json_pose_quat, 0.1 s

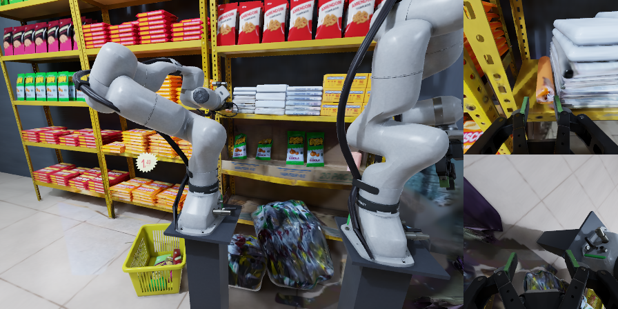R 131 -578 682, -50 -1 -87, -64 68 36, 82. L 501 342 928, 97 -7 -22, -7 -100 0, 47. Camera -731 19 1032, 93 22 -29, 23 -97 -1
{"right": {"position": [0.131, -0.578, 0.682], "rotation": [0.239, 0.387, -0.885, -0.097], "gripper": 0.082}, "left": {"position": [0.501, 0.342, 0.928], "rotation": [0.021, 0.780, -0.028, 0.624], "gripper": 0.047}}

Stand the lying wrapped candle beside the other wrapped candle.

{"left": {"position": [0.502, 0.342, 0.932], "rotation": [0.023, 0.770, -0.032, 0.637], "gripper": 0.046}}
